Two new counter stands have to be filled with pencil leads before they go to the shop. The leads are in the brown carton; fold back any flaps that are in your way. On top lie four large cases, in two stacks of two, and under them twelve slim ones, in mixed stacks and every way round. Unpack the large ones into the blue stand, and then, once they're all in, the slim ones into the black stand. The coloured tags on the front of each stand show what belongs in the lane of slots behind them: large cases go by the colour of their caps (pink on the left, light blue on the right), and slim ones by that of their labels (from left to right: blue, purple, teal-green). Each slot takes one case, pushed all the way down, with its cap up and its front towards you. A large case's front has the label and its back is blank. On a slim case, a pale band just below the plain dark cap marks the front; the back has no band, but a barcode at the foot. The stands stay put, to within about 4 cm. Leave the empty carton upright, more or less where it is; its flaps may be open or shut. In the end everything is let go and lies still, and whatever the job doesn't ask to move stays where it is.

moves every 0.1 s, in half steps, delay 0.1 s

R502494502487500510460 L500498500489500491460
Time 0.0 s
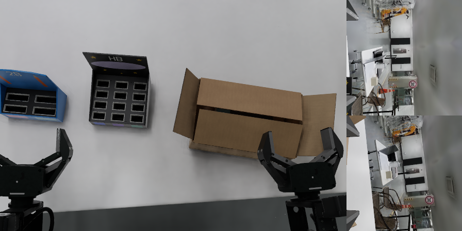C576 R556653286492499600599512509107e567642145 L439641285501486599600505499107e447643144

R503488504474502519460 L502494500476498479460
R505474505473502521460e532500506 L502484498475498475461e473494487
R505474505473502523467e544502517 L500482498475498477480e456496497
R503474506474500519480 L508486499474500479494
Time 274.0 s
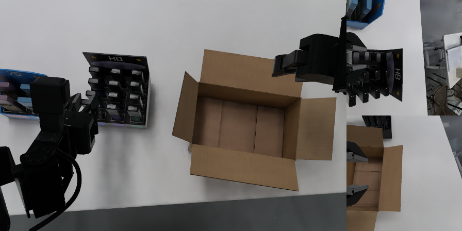C576 R549639303477595522596525490039e609586227 L458662297507570571600499491023e391601204

L498516502
L500516500
L500516500
L500516500
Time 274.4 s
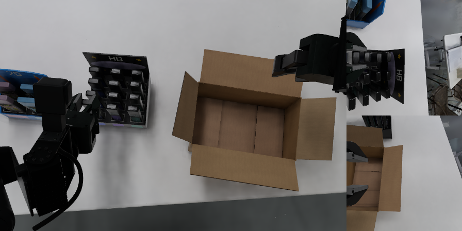C576 R549639303477595522596525490039e609586227 L458665297507570571600499491023e391603204

L500516500
L500516500
L498518500
L498518500
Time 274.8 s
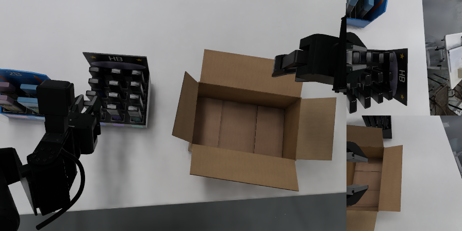C576 R549639303477595522596525490039e609586227 L458668297507570571600499491023e392604204

L498516500
L500516500
L498510500500498502514
L498504500500498502508
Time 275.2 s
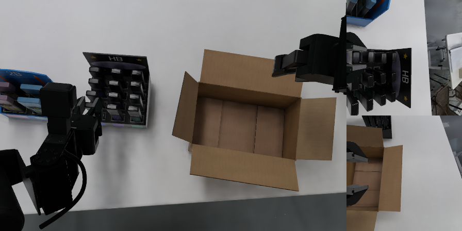C576 R549639303477595522596525490039e609586227 L458671297506570571600500491024e393605204

L498502500500500500505
hold
hold
L496500502
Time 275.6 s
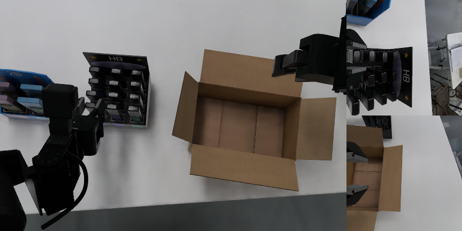C576 R549639303477595522596525490039e609586227 L459671297507570571600499491030e393605204

L496500502
L496500502
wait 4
L499470490
L499440478
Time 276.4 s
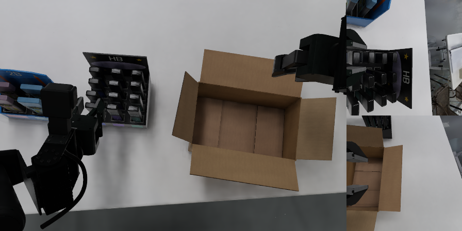C576 R549639303477595522596525490039e609586227 L458670296506571570600500492030e391603204

L501412474
L502408470
L501410460502500498540
L500414450502502500540
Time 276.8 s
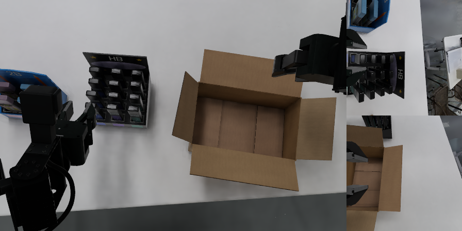C576 R549639303477595522596525490039e609586227 L457653289506571570600500492042e386596200

L501420440502502500528
L500422436502502498509
L503454462
L503482492
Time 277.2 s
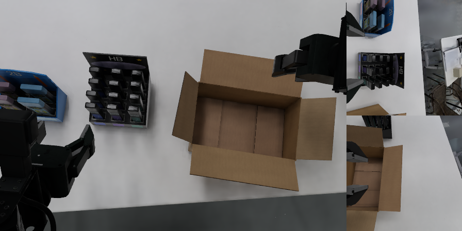C576 R549639303477595522596525490039e609586227 L456640278507571571600499491069e381589194

L502496498
L502496498
hold
hold
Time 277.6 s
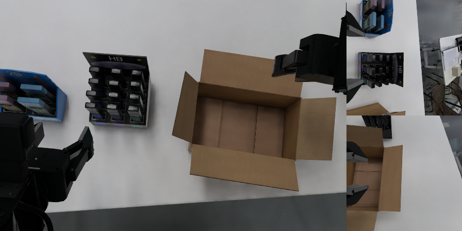C576 R549639303477595522596525490039e609586227 L456639278507570571600499491069e381588194

hold
hold
hold
hold
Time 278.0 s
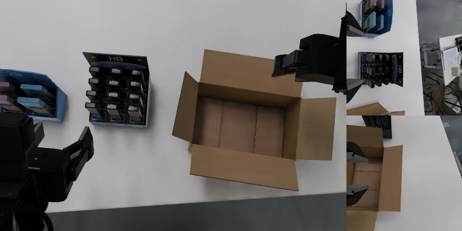C576 R549639303477595522596525490039e609586227 L456639278507570571600499491069e381588194

hold
hold
hold
hold
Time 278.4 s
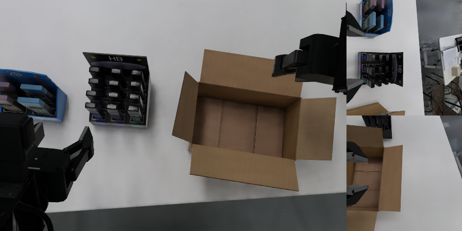C576 R549639303477595522596525490039e609586227 L456639278507570571600499491069e381588194

hold
hold
hold
hold
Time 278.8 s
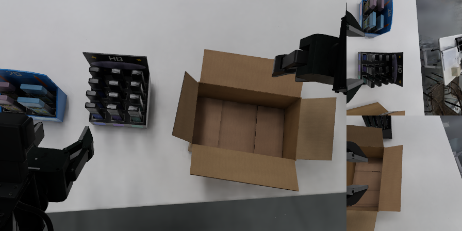C576 R549639303477595522596525490039e609586227 L456639278507570571600499491069e381588194

done
